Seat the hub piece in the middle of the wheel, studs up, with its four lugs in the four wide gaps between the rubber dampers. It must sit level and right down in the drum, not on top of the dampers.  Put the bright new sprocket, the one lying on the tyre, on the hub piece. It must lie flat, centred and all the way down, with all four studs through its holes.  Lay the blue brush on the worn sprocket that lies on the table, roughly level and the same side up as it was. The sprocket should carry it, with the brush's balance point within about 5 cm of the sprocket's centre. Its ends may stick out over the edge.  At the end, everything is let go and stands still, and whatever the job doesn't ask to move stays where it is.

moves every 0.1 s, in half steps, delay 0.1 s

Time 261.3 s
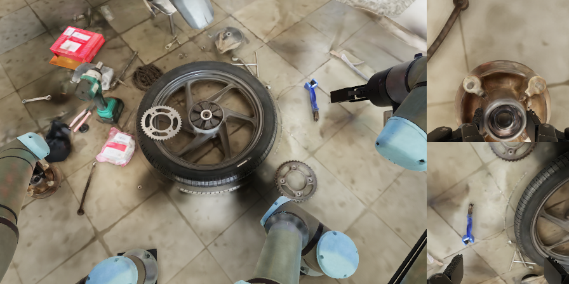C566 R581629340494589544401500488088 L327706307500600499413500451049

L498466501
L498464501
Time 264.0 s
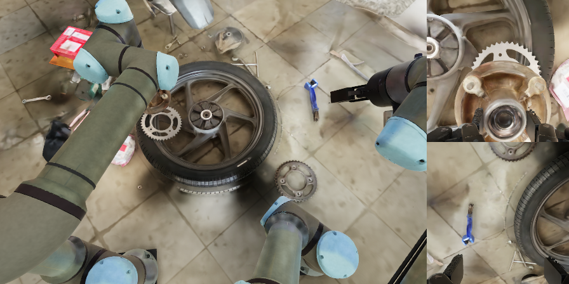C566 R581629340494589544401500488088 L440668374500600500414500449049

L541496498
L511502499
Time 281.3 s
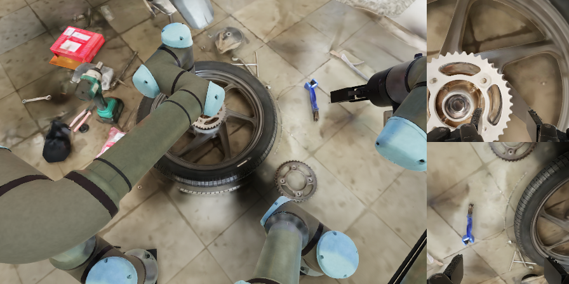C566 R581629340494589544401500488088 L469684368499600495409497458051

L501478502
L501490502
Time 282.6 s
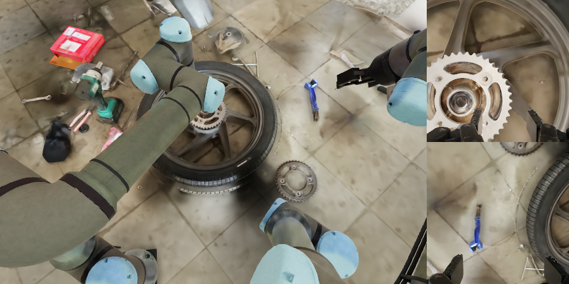C566 R592638357494594534400496493088 L469681368499600495409497458051

R558618632476508500500
R551640635475508499500
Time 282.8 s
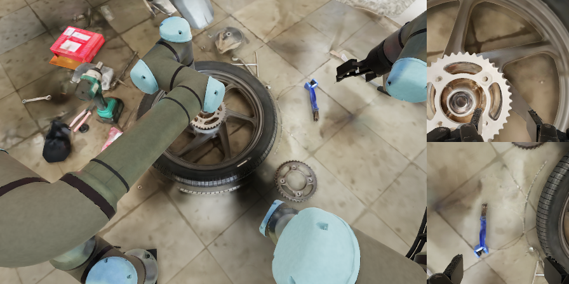C566 R598647369494596527400495496088 L469681368499600495409497458051

R539654632477508498500
R528666624477506498500
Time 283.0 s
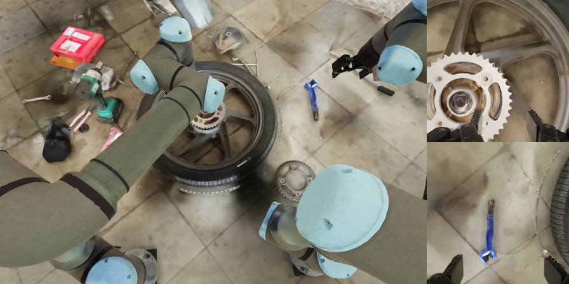C566 R603661381495598519400495499088 L469681368499600495409497458051

R517670609479506497500
R507668594480506494500
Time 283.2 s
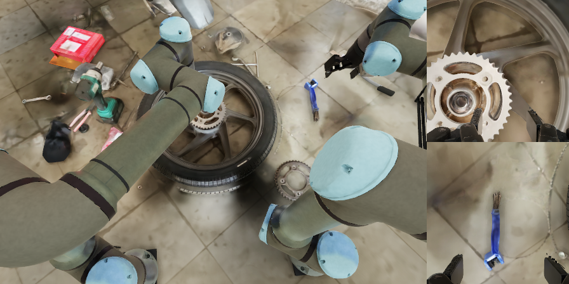C566 R605676392496599512400496501088 L469681368499600495409497458051

R501656577482504495500
R497636559487504495500
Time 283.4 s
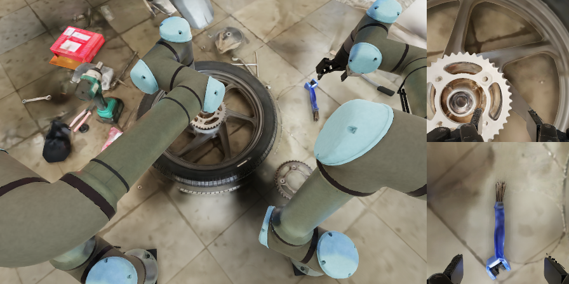C566 R606691401498600506400497503088 L469681368499600495409497458051

R496604542489502496500
R494564525494502496500
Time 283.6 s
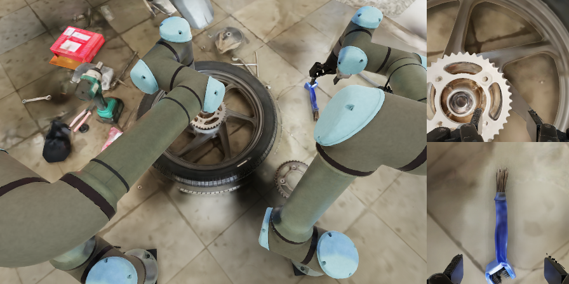C566 R606703406499600502400499504088 L469681368499600495409497458051

R497528512
R499508503
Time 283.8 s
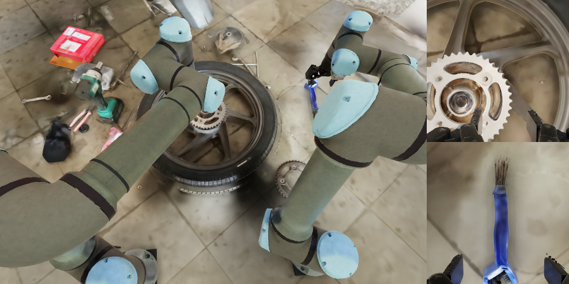C566 R605708408500600500400500505088 L469681368499600495409497458051

hold
hold
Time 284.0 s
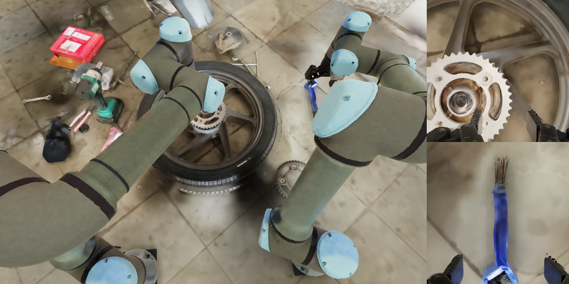C566 R605709408500600500400500505088 L469681368499600495409497458051

hold
R500508491500500500462
R500514482500500500462
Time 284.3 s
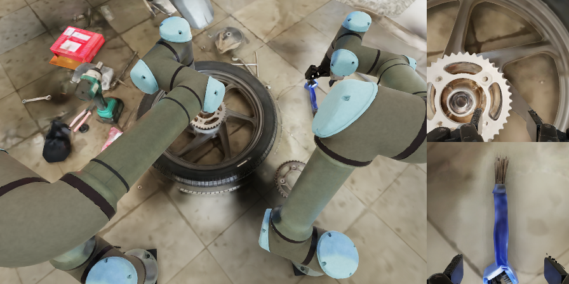C566 R605709408500600500400500505087 L469681368499600495409497458051

R500520478500500500463
R502518481500500500479
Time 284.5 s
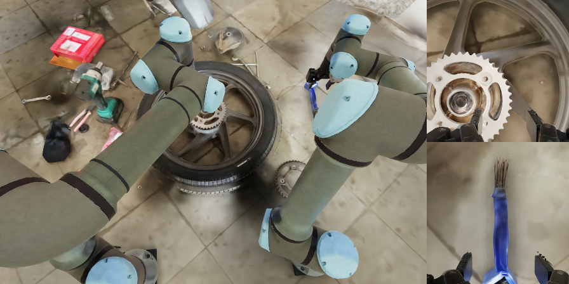C566 R605711406500600500400500505063 L469681368499600495409497458051

R502522486500500500495
R501524488
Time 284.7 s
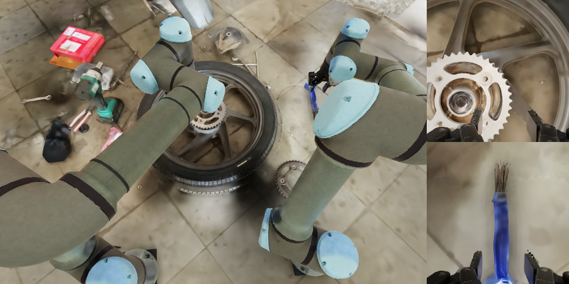C566 R605713404500600500400500505050 L469681368499600495409497458051

R501528493
R502532495
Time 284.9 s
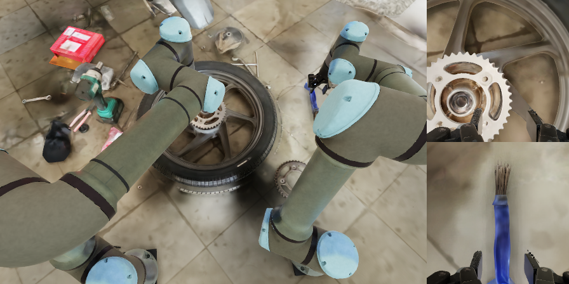C566 R605715404500600500400500505050 L469681368499600495409497458051

R503532496
R501530497
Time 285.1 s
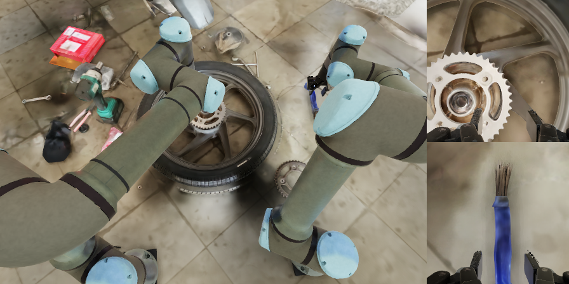C566 R606718403500600500400500505050 L469681368499600495409497458051

R499530498
R500532500
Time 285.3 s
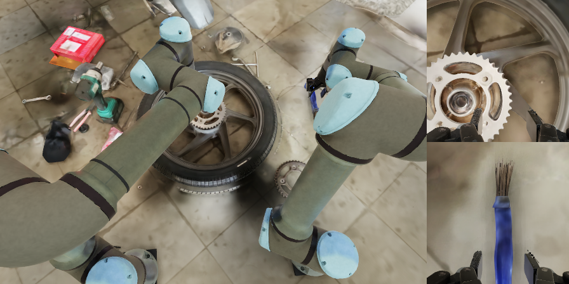C566 R606720403500600500400500505050 L469681368499600495409497458051

R500528500
R500524500
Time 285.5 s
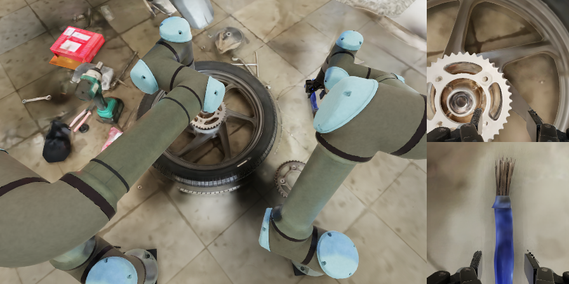C566 R606723403500600500400500505050 L469681368499600495409497458051

R499516498
R499512498
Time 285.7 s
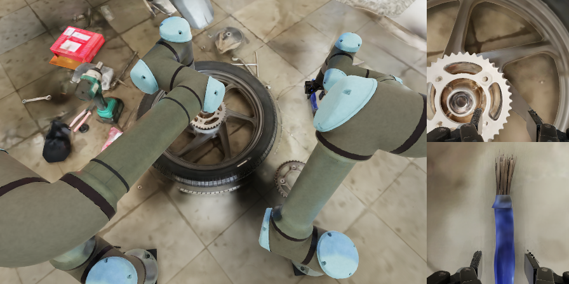C566 R606725403500600500400500505050 L469681368499600495409497458051

R500506500500500500460
R500504500500500500460
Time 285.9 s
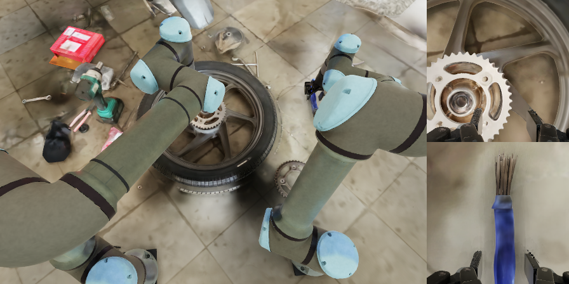C566 R606726403500600500400500505049 L469681368499600495409497458051

R500500500500500500460
R500498500500500500467
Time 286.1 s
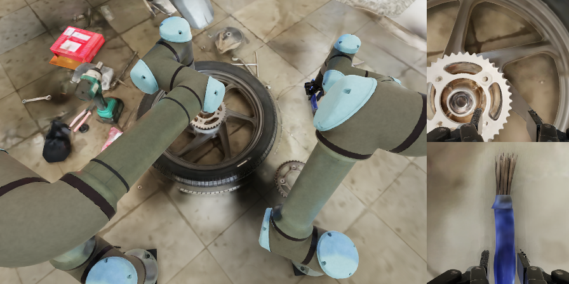C566 R606726403500600500400500505029 L469681368499600495409497458051

R500498500500500500476
R500496500500500500476
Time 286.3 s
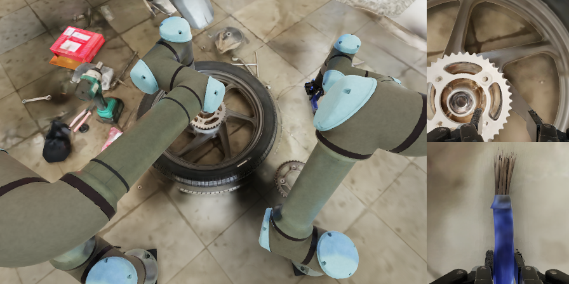C566 R606726403500600500400500505024 L469681368499600495409497458051

R500494500500500500476
R500492500
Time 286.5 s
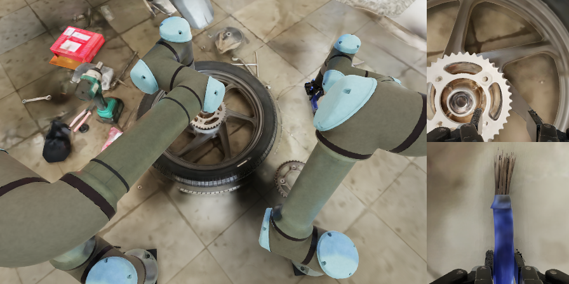C566 R606726403500600500400500505024 L469681368499600495409497458051

R500482500
R500472500
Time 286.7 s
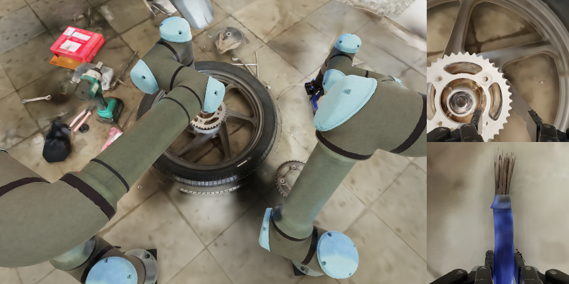C566 R606725403500600500400500505024 L469681368499600495409497458051

R501466502
R501466502
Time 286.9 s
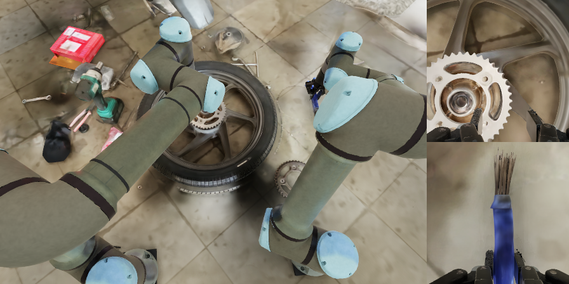C566 R606723403500600500400500505024 L469681368499600495409497458051

R501466502
R500466500
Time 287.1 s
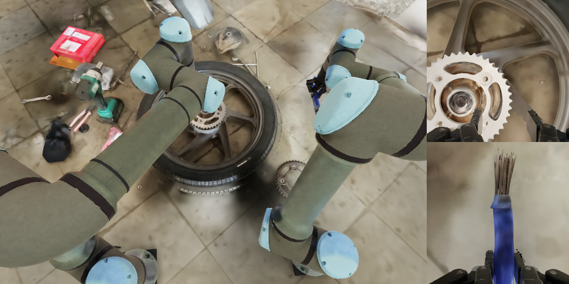C566 R606720403500600500400500505024 L469681368499600495409497458051

R501466502
R500466500
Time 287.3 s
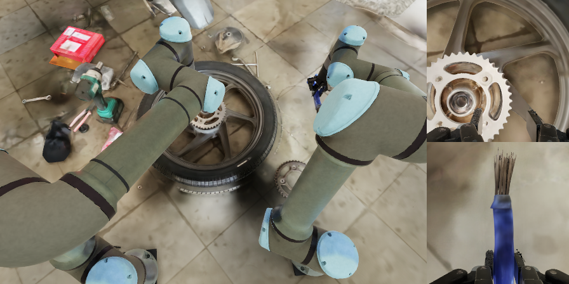C566 R606717403500600500400500505024 L469681368499600495409497458051

R501478502
R500490500
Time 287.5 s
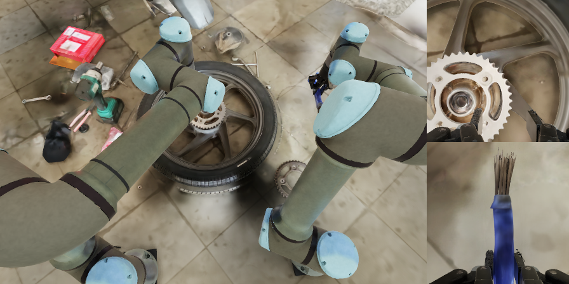C566 R606714403500600500400500505024 L469681368499600495409497458051

hold
hold
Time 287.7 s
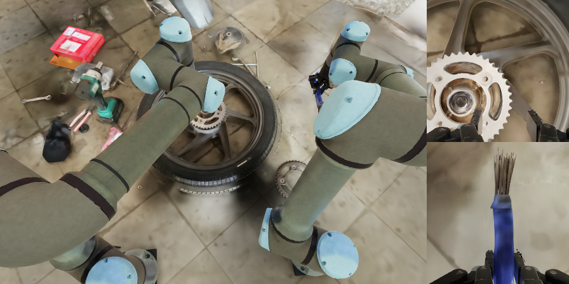C566 R606713403500600500400500505024 L469681368499600495409497458051

hold
R498494492
R491482467
R481466427
R469454389
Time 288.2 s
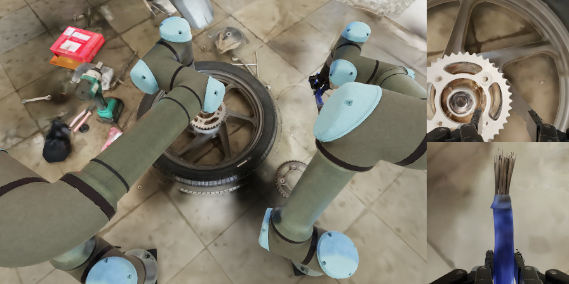C566 R604712399500600500400500505024 L469681368499600495409497458051

R458448356
R448452330
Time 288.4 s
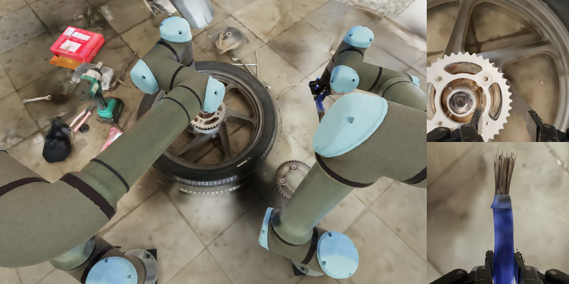C566 R601707388500600500400500505024 L469681368499600495409497458051

R438464310
R431484300
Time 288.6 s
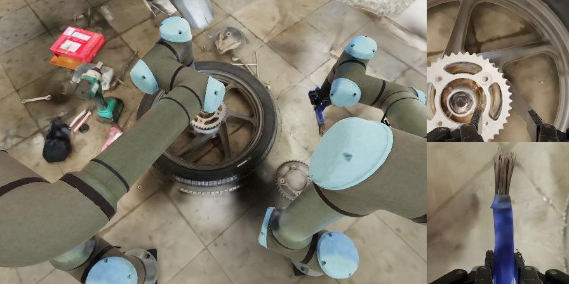C566 R596703372500600500400500505024 L469681368499600495409497458051

R426504298
R427524305
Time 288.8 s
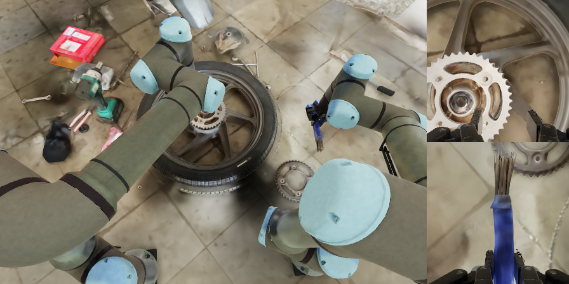C566 R590702353500600500400500505024 L469681368499600495409497458051

R429540319
R435552340
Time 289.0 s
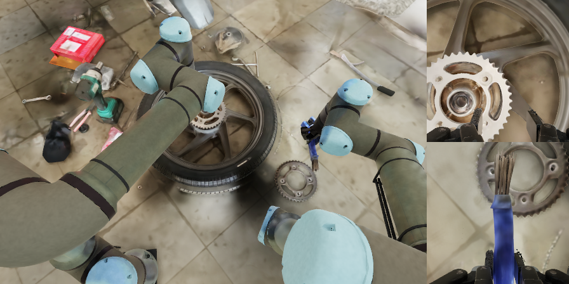C566 R583704335500600500400500505024 L469681368499600495409497458051

R444554369
R457546405
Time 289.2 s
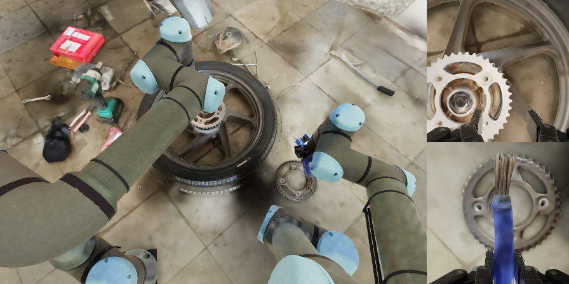C566 R577709321500600500400500505024 L469681368499600495409497458051

R475530443
R489514477
